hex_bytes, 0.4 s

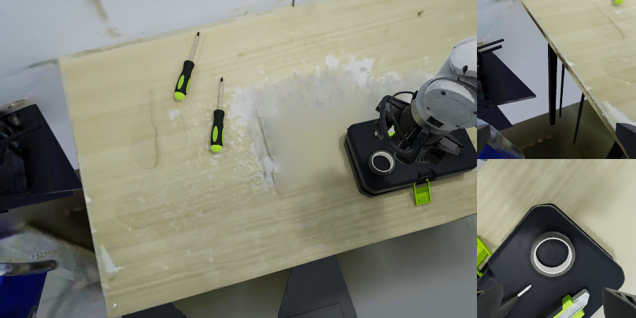R 296 773 282, 0 100 0, -81 0 58, 63. L -391 810 -9, 13 58 80, 99 -2 -15, 80. Camera 962, 0 95 31, 100 0 0

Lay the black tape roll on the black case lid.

done
